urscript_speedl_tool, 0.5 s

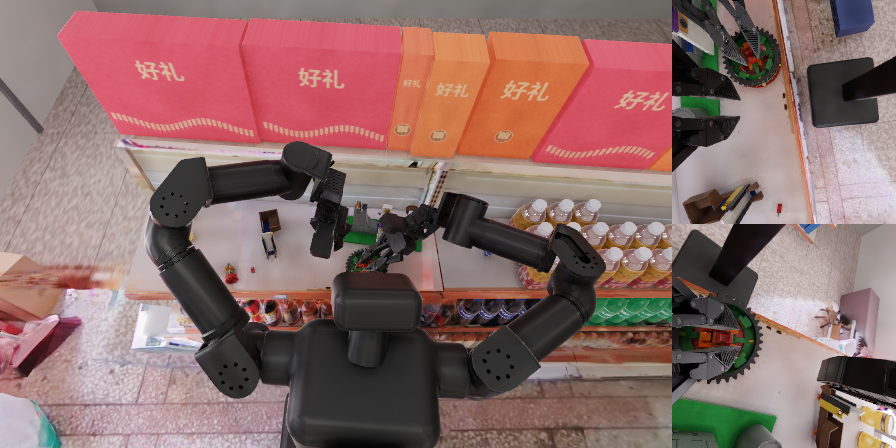R 100 1031 499, -64 74 -21, -31 0 95, 22. L -6 936 513, -1 100 1, -98 -1 19, 20. Camera 1088, 1 85 53, 100 -1 0

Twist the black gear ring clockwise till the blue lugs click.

speedl(in_tool([0.046, 0.025, -0.089, -0.28, 0.05, 0.28]), a=5) # right
rq_move(228) # right
speedl(in_tool([0.001, -0.001, 0.003, 0.00, 0.00, 0.00]), a=5) # left
rq_move(203) # left
